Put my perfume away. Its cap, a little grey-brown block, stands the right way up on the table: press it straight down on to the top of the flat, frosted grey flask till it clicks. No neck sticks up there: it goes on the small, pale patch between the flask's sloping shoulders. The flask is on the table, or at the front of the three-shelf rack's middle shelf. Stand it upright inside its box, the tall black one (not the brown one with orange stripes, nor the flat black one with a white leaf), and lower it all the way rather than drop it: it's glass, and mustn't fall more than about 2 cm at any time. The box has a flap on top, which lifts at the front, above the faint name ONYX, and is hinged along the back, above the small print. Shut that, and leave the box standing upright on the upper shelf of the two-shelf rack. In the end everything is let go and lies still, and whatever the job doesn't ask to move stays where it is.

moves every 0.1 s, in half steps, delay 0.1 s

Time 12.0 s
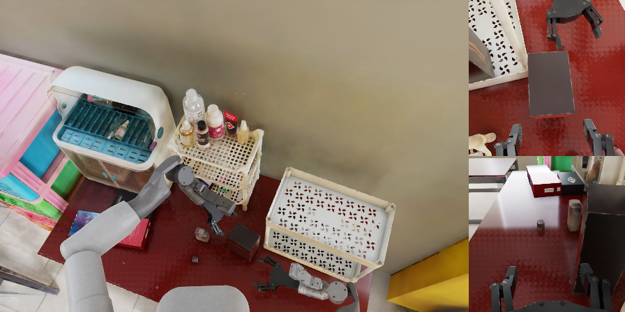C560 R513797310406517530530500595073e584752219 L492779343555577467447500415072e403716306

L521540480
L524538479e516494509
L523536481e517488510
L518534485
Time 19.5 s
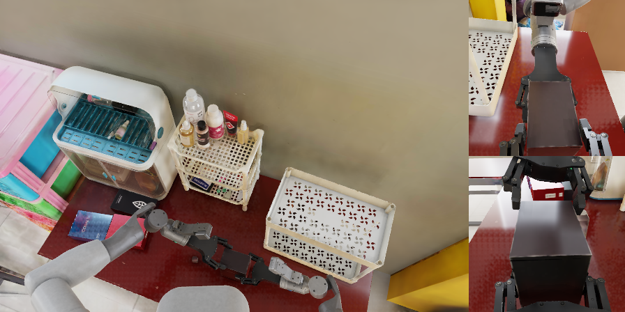C560 R499798314406518530530500595063e580755223 L491783317585541466471483406063e382724287

L500492507474502508500
L500494507473500510500
L502494508473500510500
L502494508472500509500
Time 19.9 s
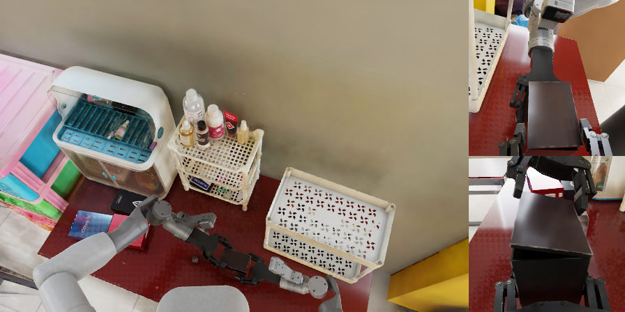C560 R498798314406518530530500595063e580755223 L491781318582539458472464411063e386724292

L502496508474500508500
L502498508479500509500
L501500505490500506500
hold
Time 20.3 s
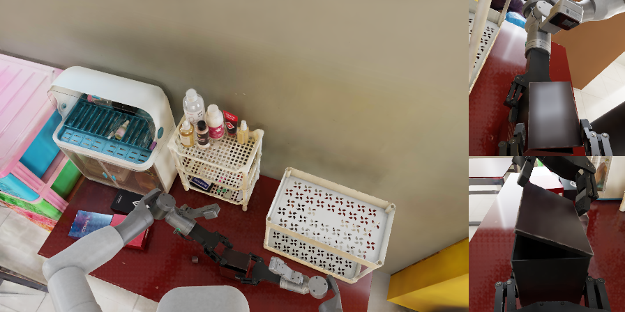C560 R499798314406518530530500595063e580755223 L492780318580535452474448419064e390724295

hold
hold
L499502502499500502514
L499502502499500502509
